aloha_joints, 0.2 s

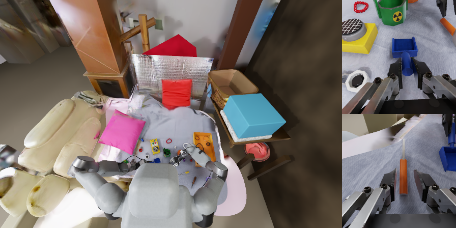R joints -14 58 -50 59 27 26 -73, 355 -22 41, -41 71 -57, 85 52 3, 30. L joints -7 -32 104 -93 -59 -25 2, 391 145 36, 41 -70 -59, -86 -50 0, 16. Camera -60 -49 1330, 65 2 -76, 5 -100 2
[-0.121, -0.564, 1.813, -1.623, -1.027, -0.443, 0.037, 0.16, -0.246, 1.010, -0.873, 1.023, 0.468, 0.461, -1.277, 0.30]

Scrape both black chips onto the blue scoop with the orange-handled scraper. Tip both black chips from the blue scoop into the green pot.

[-0.120, -0.563, 1.814, -1.617, -1.028, -0.446, 0.041, 0.33, -0.247, 1.006, -0.874, 1.026, 0.468, 0.462, -1.275, 0.31]
